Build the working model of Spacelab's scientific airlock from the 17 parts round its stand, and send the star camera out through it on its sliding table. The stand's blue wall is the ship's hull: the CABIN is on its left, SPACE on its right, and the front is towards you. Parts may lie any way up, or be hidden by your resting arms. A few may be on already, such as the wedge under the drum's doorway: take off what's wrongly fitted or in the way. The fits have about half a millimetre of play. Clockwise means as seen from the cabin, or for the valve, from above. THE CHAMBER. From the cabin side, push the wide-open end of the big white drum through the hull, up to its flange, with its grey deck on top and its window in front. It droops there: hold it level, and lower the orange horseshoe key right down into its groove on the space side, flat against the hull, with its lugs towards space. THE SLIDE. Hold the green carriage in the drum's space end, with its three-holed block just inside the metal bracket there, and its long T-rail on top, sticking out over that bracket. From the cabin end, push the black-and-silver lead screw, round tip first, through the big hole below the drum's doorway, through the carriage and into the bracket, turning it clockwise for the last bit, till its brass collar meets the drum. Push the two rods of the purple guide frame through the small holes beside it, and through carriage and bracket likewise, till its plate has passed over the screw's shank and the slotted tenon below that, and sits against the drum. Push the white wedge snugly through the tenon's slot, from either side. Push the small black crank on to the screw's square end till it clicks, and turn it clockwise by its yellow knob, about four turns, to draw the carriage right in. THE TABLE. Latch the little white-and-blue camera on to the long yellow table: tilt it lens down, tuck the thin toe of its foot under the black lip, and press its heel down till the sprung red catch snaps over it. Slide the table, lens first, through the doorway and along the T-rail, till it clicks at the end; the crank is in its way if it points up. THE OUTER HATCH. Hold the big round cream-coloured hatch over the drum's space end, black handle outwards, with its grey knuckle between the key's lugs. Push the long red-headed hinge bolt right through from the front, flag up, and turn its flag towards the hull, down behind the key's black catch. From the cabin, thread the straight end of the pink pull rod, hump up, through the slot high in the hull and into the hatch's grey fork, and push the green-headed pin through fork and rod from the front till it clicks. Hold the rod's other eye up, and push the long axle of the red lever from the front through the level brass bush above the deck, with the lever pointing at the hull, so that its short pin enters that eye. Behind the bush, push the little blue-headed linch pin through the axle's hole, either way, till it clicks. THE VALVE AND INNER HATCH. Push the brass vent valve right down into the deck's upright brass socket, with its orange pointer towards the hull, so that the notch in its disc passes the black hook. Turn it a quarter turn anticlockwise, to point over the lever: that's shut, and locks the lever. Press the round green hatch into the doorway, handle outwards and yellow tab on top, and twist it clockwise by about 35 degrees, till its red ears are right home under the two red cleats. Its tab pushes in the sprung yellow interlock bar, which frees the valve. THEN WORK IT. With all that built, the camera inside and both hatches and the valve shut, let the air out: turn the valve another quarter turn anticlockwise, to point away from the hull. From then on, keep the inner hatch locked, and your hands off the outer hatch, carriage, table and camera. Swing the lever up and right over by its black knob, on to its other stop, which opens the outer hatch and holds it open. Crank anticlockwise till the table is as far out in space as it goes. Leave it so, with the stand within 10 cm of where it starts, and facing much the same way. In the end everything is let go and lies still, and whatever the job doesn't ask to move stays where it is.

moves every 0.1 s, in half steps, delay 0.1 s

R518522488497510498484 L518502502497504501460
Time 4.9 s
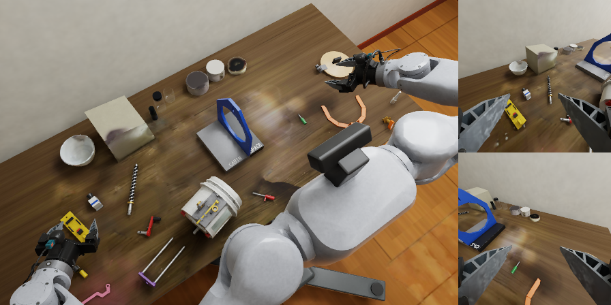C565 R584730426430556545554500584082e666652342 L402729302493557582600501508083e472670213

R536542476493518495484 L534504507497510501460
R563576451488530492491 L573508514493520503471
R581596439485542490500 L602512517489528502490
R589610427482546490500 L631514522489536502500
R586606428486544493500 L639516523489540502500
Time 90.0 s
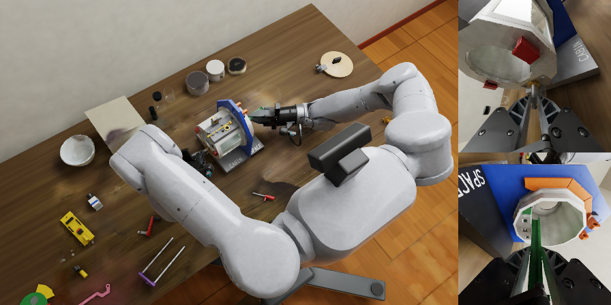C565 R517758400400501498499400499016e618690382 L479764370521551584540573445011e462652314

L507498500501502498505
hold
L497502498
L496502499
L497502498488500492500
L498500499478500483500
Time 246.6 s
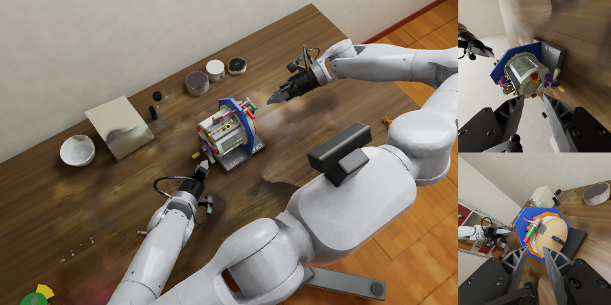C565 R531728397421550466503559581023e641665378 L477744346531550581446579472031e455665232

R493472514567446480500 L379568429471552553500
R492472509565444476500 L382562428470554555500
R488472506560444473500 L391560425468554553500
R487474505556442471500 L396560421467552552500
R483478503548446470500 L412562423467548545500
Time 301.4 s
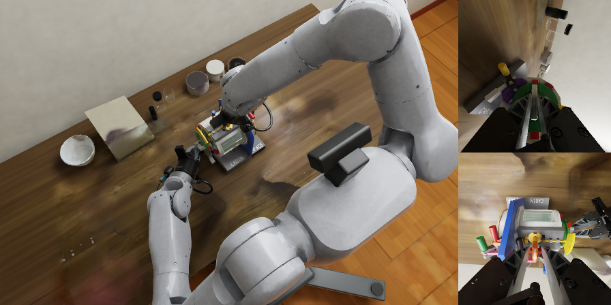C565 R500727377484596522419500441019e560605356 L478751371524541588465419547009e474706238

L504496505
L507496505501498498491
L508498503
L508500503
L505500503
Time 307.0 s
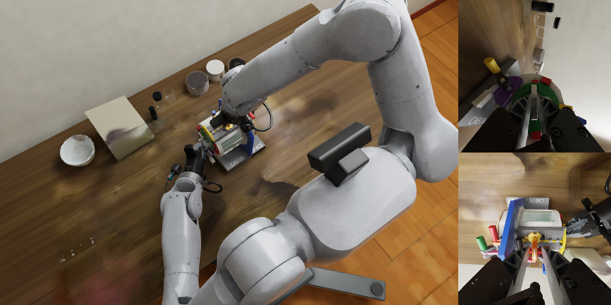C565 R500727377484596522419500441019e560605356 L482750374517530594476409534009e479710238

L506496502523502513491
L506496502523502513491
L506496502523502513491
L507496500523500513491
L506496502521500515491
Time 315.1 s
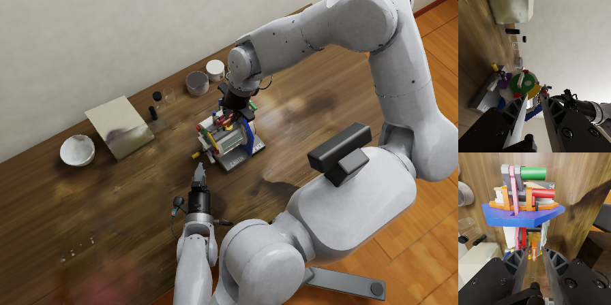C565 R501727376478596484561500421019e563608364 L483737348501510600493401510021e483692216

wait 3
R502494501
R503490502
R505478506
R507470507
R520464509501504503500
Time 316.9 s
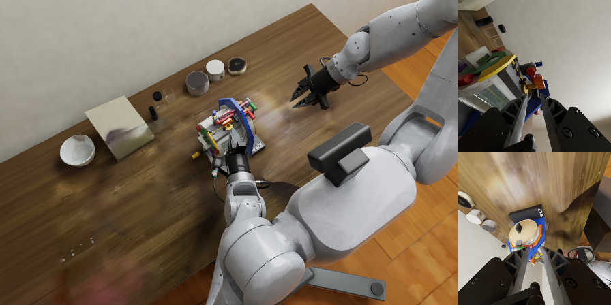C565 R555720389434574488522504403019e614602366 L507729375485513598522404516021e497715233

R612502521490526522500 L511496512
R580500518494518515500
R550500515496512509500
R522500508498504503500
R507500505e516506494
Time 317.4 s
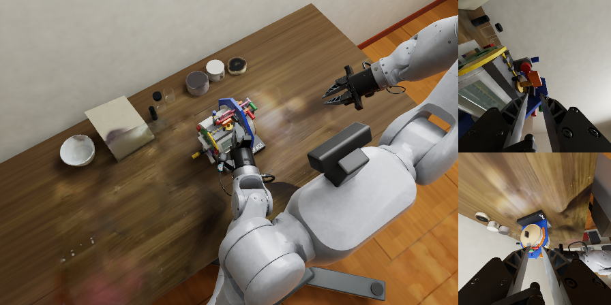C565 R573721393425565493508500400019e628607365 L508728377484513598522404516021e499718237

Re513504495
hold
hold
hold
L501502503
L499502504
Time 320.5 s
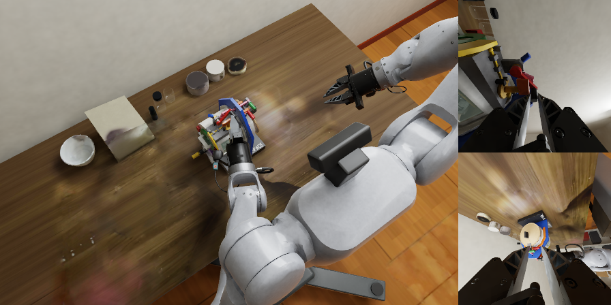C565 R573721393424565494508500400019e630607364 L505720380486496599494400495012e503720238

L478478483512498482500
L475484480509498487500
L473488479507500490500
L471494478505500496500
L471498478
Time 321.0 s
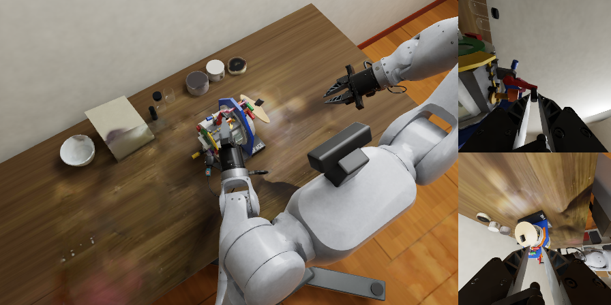C565 R573721393424565494508500400019e630607364 L498716375485489598482402487012e503717233

L471504478498500503500
L471508478495500507500
L473514479491500513500
L475518480487500515500
L478522483484500520500
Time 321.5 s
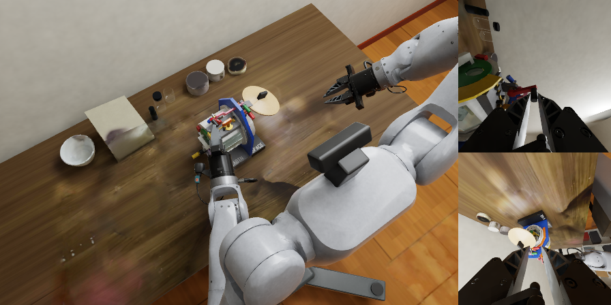C565 R573721393424565494508500400019e630607364 L491719370485494599490401492012e499713229

L481526485483500525500
L490516490490500515500
L492516494489500512500
L492518494488500518500
L495518494488502518500
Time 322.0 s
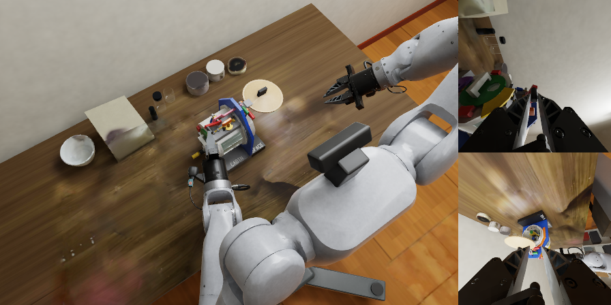C565 R573721393424565494508500400019e630607364 L488724368485504599507400505012e495710226

L497510498493500510500
L498506499494500508500
L498510499493500510500
L498510499492500512500
L500512500492500512500
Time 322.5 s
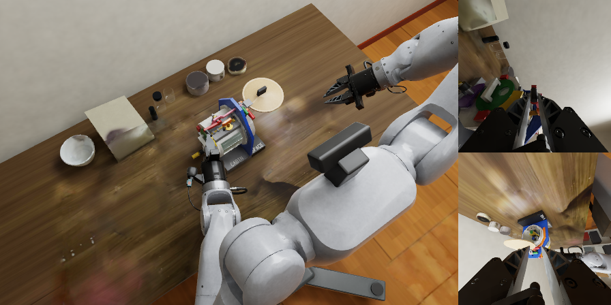C565 R573721393424565494508500400019e630607364 L488728367485510598516402512012e492709226

L500510500492500512500
L500508500494500508500
hold
hold
hold
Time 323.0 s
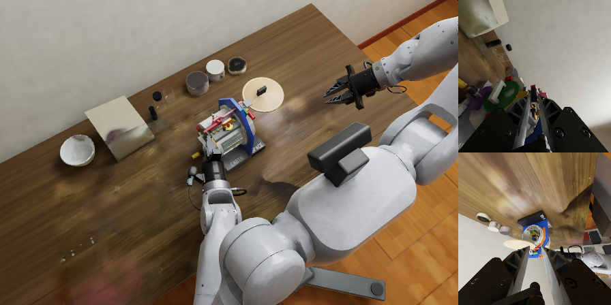C565 R573721393425565494508500400019e630607364 L487729367484512598522404516012e491709226

hold
L500504500497500505500
L500508500493500510500
L500508500493500510500
L500508500494500508500
L500506500495500507500
L502506501497500505500
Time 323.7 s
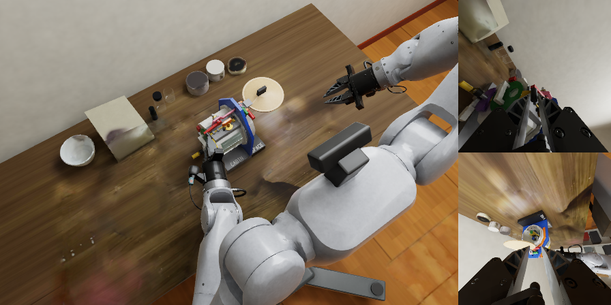C565 R573721393424565494508500400019e630607364 L488732367483517597529407521012e490709227

hold
hold
hold
hold
L500500500500500500514
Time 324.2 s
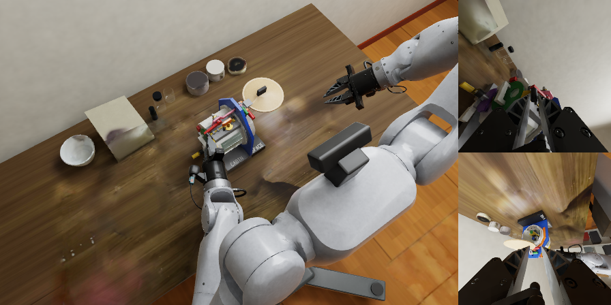C565 R573721393425565494508500400019e630607364 L488732367483517597530407521012e490709227

L500500500500500500507
hold
hold
hold
hold
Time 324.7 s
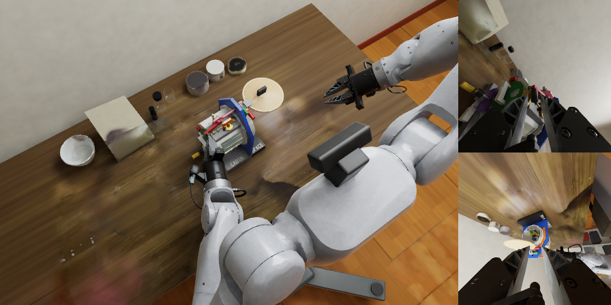C565 R573721393425565494508500400019e630607364 L488732367483517597530407522019e490708226

L500498493
L502498487
L504496473499502502500
L505494465
L493500461497520515515
L483508461495536525515
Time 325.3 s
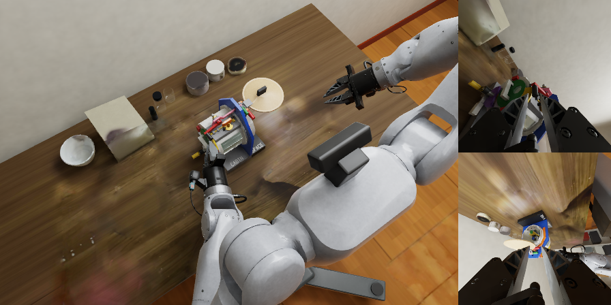C565 R573721393425565494508500400019e630607364 L489731361489517598535408520025e485702224

L462528474494550544508
L455540488496564555500
L441548508501564562500
L438550523509562562500
L443554526510560560500
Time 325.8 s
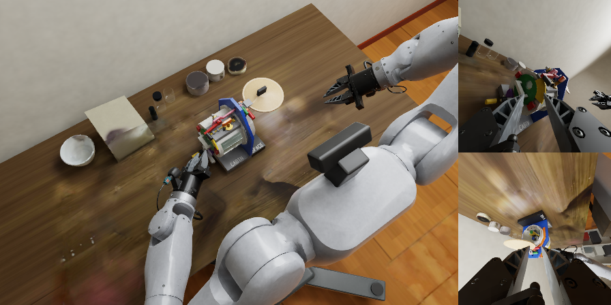C565 R573721393425565494508500400019e630607364 L481742358535523591576437486033e469693231

L446552526511558561500
L454550522513558560500
L458552519511560558500
L467556523509560554500
L472558530508560552500
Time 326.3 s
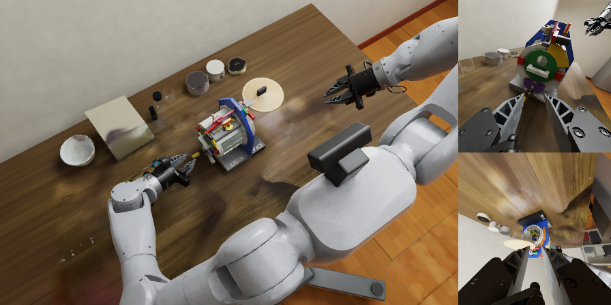C565 R573721393425565494508500400019e630607364 L471758361563544564575485436033e462699254

L484544528507544536500
L490528525504528522500
L498516511500514510500
L500500507
hold
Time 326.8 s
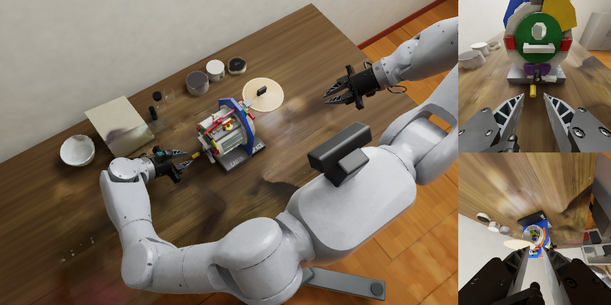C565 R573721393425565494508500400019e630607364 L469765365567555550559500420033e460700271

hold
hold
hold
L504502501500500500490
L507504505500500500490
L512508508500500500495
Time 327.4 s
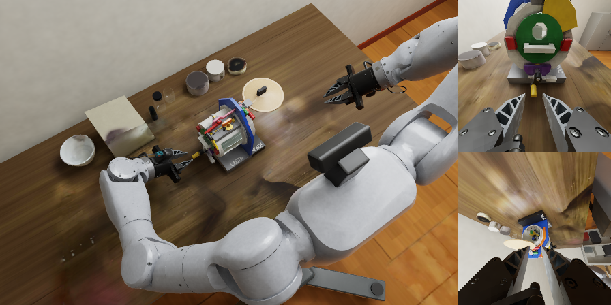C565 R573721393425565494508500400019e630607364 L469765365567555550559500419025e460700271

L513512509
L513512509
L513512509
L513512509
L513512509
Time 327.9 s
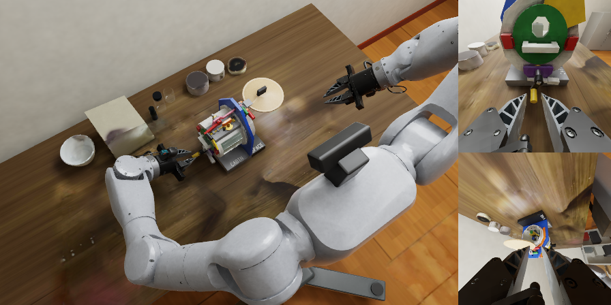C565 R573721393425565494508500400019e630607364 L472768368567555550559501419024e461701273

L512510508
L509508504
L503506502498502499475
L501504498498502499475
L499500502500500500489
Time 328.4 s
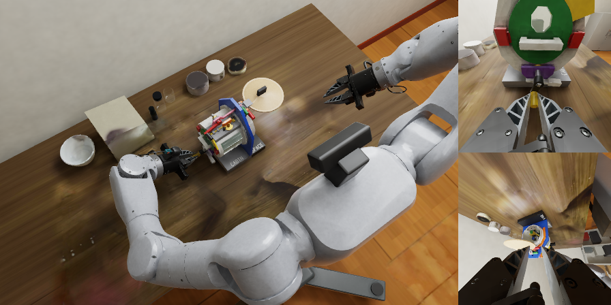C565 R573721393425565494508500400019e630607364 L474769369568555549559500419011e462702274

L500500500500500500489
L500500500500500500489
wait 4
L509502487502500501508
L518504474
L523494467
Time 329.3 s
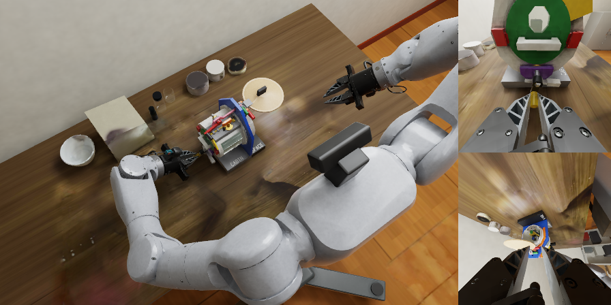C565 R573721393425565494508500400019e630607364 L476770367568555549558501419012e462702272

L522482469
L514470476
L509464484
L500462500
L493462510
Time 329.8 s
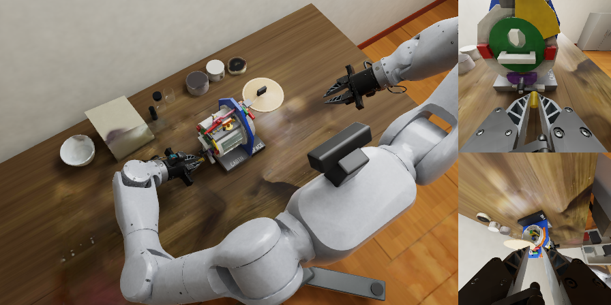C565 R573721393425565494508500400019e630607364 L479763362568555549559500419012e460700264

L485466521
L478472529
L476490535
L474504538
L480520530
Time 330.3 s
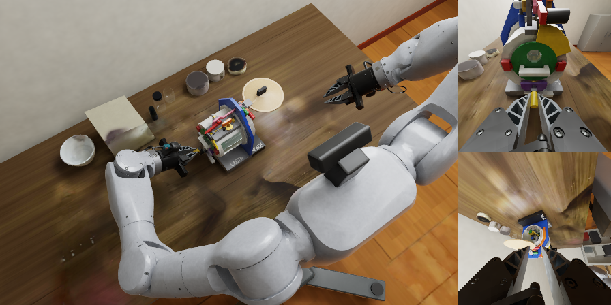C565 R573721393425565494508500400019e630607364 L474758369568554549559501419012e460699269

L484530523
L493538510
L500542500
L508540488
L515536479
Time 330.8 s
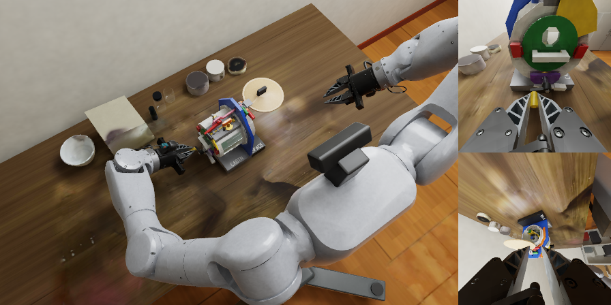C565 R573721393425565494508500400019e630607364 L472767372568554550559501419012e462701275

L522524469
L525512464
L524494465
L522482469
L516472477
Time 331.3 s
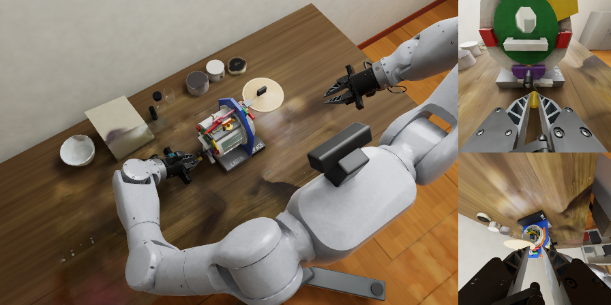C565 R573721393425565494508500400019e630607364 L478768364568555549559501419012e461702268

L511464484
L502460497
L494460508
L486466520
L480472530
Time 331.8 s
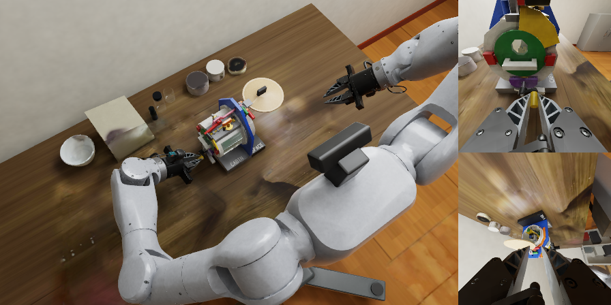C565 R573721393425565494508500400019e630607364 L478760364568555549558500419012e460699265

L476488535
L474502538
L480520530
L484530523
L492538512
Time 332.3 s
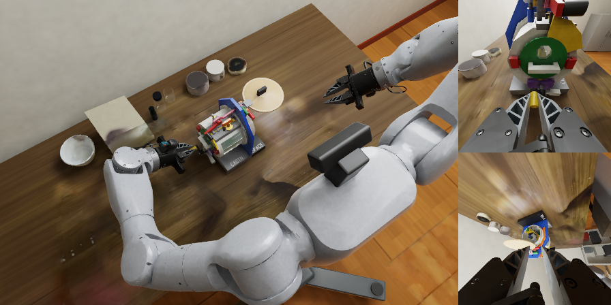C565 R573721393425565494508500400019e630607364 L472761372568554550559501419012e460700273

L499542502
L508538488
L514534480
L520524470
L524514465
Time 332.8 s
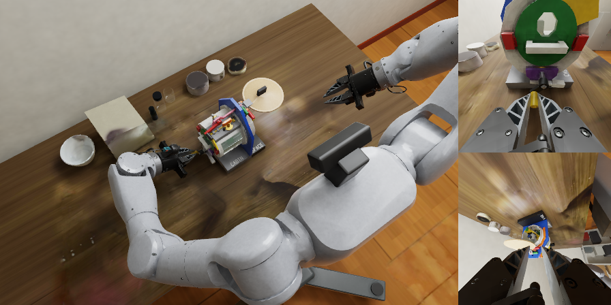C565 R573721393425565494508500400019e630607364 L474769369568554550559501419012e462702274

L524498465
L523484467
L517472475
L511464484
L502460497
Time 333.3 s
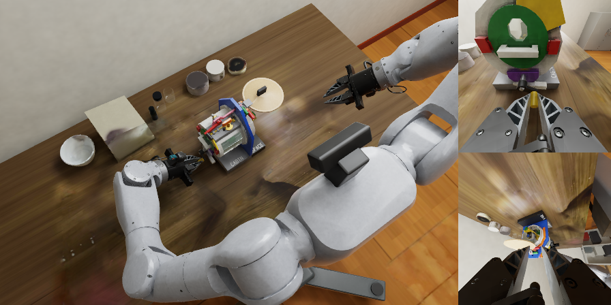C565 R573721393425565494508500400019e630607364 L479765363568555549559500419012e461701265

L494460505
L488466518
L481472528
L476486535
L474498538
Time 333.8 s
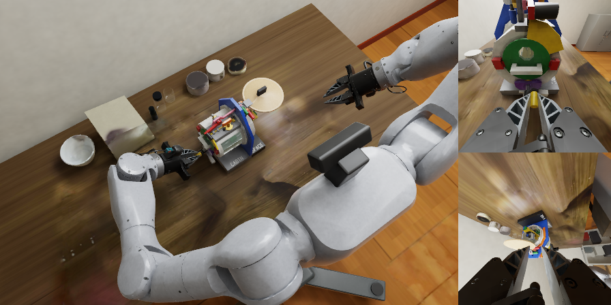C565 R573721393425565494508500400019e630607364 L476758367568554549558500419012e460699267

L477518530
L483528525
L491536513
L498542503
L507540490
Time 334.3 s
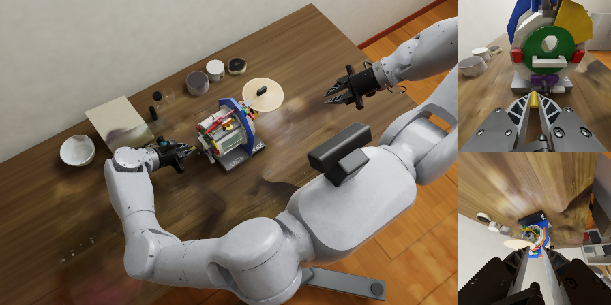C565 R573721393425565494508500400019e630607364 L472765372568554550559501419012e461701275

L512536482
L519526472
L524516465
L525498464
L523486467
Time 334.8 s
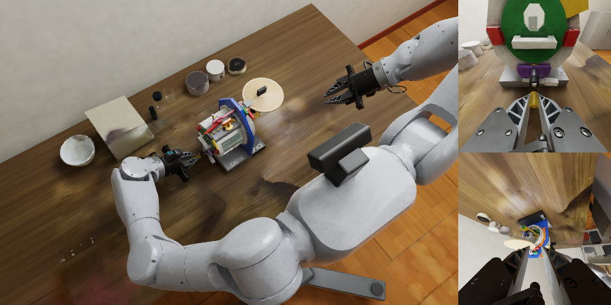C565 R573721393425565494508500400019e630607364 L477770366568555549559501419012e462702270

L517474475
L512464482
L503460495
L495460504
L488464518
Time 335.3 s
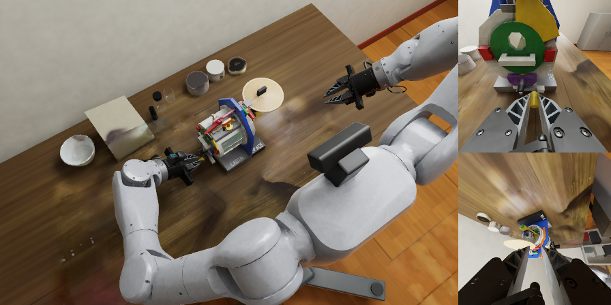C565 R573721393425565494508500400019e630607364 L479762363568555549559500419012e460700264

L481470528
L476484535
L475498536
L478516531
L482526526
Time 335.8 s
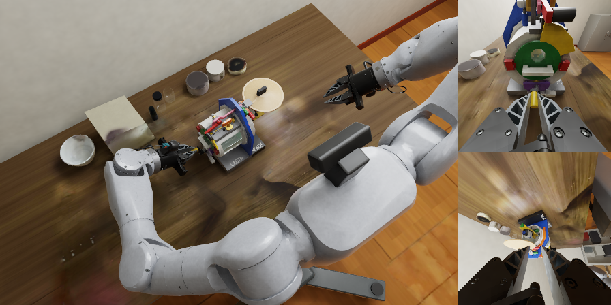C565 R573721393425565494508500400019e630607364 L473759370568554550559501419012e460699271

L491520513
L498522503
L499524502
L500528500
L500518500
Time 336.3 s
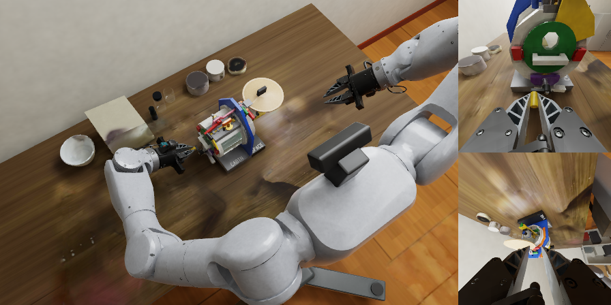C565 R573721393425565494508500400019e630607364 L472765372568554550559501419012e461701276

L503512495
L505510493
L506512492
L506512492
L507512490
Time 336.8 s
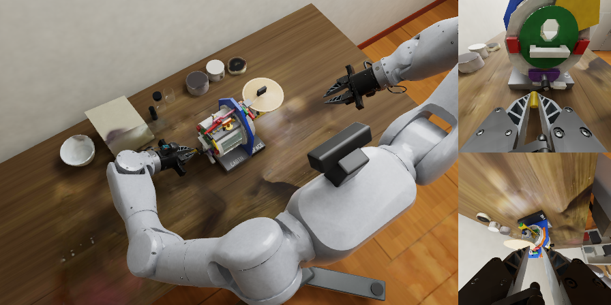C565 R573721393425565494508500400019e630607364 L473768371568554550559501419012e462702276

L507512490
L505508493
L502504497
hold
hold
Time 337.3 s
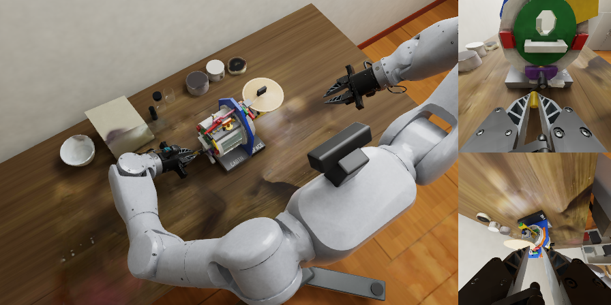C565 R573721393425565494508500400019e630607364 L473769370568554550559501419012e462702276

hold
hold
L503504495497500501490
L507504490
L507506490
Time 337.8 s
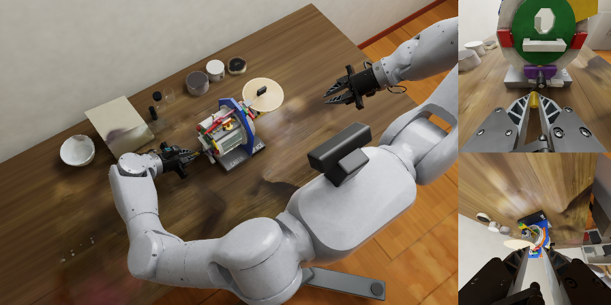C565 R573721393425565494508500400019e630607364 L474769369568555549559500419011e462702275

L503504492
L503502492
L507502490
L507502490
L503500492
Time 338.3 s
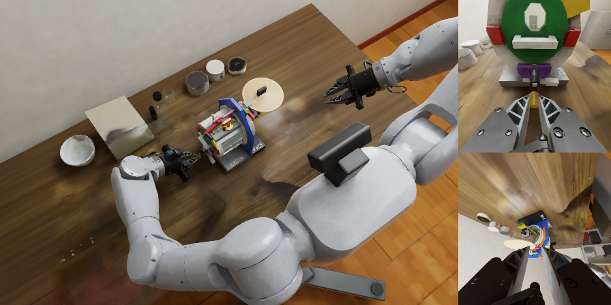C565 R573721393425565494508500400019e630607364 L476770367568555549558500419011e462702272

L503500492
L506498492
L507498490
L505496489
L505496489
